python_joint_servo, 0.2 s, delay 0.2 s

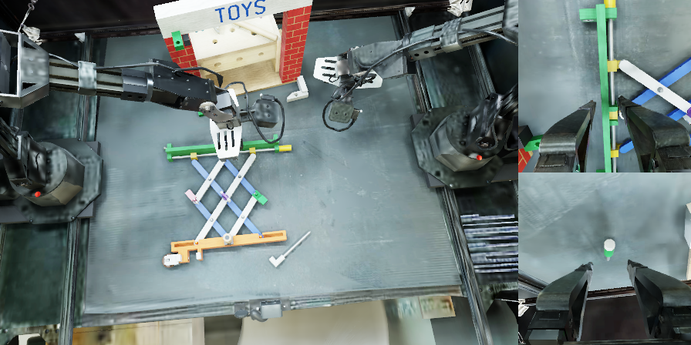R joints -23 3 41 -35 48 -71, 206 -226 45, 42 -11 -90, 28 96 1, 38. L joints 7 14 17 -1 47 6, 47 51 53, 0 -19 -98, -100 0 0, 23. Camera -290 14 818, 32 -2 -95, -8 -100 -1
right.servo_j([-0.397, 0.049, 0.718, -0.608, 0.834, -1.244])
right.gripper.move(0.038)
left.servo_j([0.114, 0.251, 0.295, -0.017, 0.827, 0.109])
left.gripper.move(0.023)

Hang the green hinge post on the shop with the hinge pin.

left.servo_j([0.117, 0.248, 0.296, -0.014, 0.817, 0.104])
left.gripper.move(0.024)
